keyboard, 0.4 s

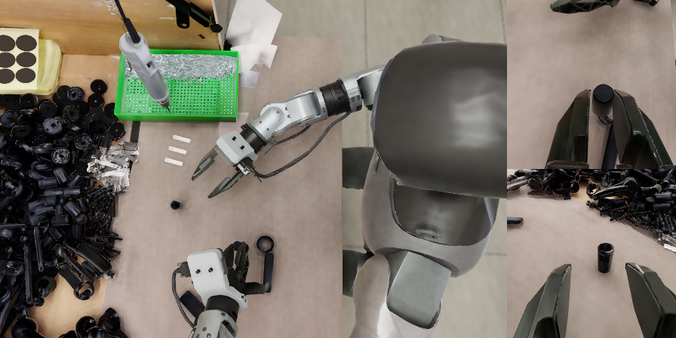R -87 695 144, -73 21 -65, -67 -4 74, 38. L -24 671 28, 17 59 79, 92 -39 9, 16. Camera 756, 0 97 24, 100 0 0

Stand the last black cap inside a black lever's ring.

R> a14 f1 s5 i2 l3 L> d15 f9 s3 k6 e12 j6 x16
